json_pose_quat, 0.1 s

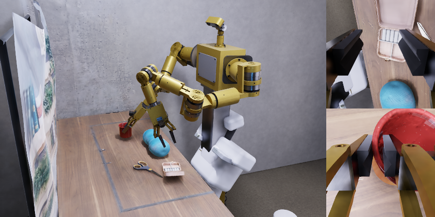R 550 -143 81, 55 -28 -79, -26 -95 15, 11. L 429 368 205, -34 7 -94, 93 -14 -34, 45. Camera 936 1677 907, -32 -88 -34, -94 34 0
{"right": {"position": [0.550, -0.143, 0.081], "rotation": [0.113, 0.940, -0.102, 0.305], "gripper": 0.011}, "left": {"position": [0.429, 0.368, 0.205], "rotation": [0.138, -0.748, -0.640, 0.106], "gripper": 0.045}}

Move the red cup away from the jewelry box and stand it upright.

{"right": {"position": [0.550, -0.143, 0.067], "rotation": [0.115, 0.941, -0.099, 0.303], "gripper": 0.000}, "left": {"gripper": 0.046}}
